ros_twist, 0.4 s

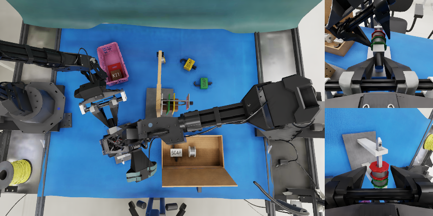R -137 125 112, -19 47 -86, -29 81 51, 54. L -63 155 113, -88 -31 -36, -33 94 -1, 18. Camera -132 -15 771, 19 0 -98, 2 -100 1

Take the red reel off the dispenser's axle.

right_twist: {linear: {x: 0.003, y: -0.001, z: 0.000}, angular: {x: -0.01, y: 0.00, z: 0.00}}
right_gripper: {position: 0.054}
left_twist: {linear: {x: 0.000, y: 0.000, z: 0.000}, angular: {x: 0.00, y: 0.00, z: 0.00}}
left_gripper: {position: 0.014}
